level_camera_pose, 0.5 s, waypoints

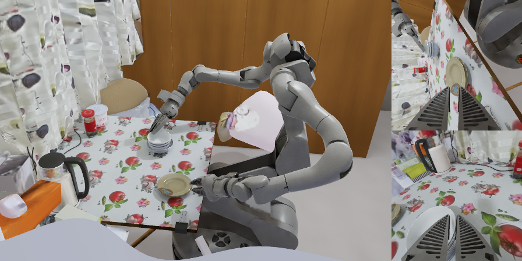R -217 1169 1703, -56 54 -62, -57 29 77, 15. L -8 1151 1270, -57 54 62, 36 84 -40, 20. Camera 1251, 0 56 83, 100 0 0
R446792676444554438443529577015 L498788568443554562536584460020

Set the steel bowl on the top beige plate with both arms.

R445782678441552438432510573021 L498788568443554562536584460021
